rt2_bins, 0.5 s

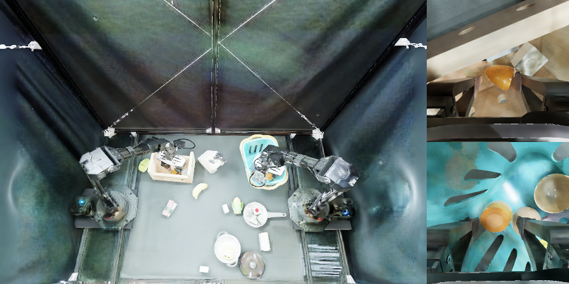R 167 -286 50, -20 -18 -96, 56 78 -27, 44. L 186 198 35, -24 -13 -96, -40 -89 22, 48. Camera -230 7 1225, 44 -1 -90, 1 -100 1

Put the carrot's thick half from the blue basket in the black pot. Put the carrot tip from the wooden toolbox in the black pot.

0 128 128 127 128 128 128 68 128 128 127 128 128 128 59
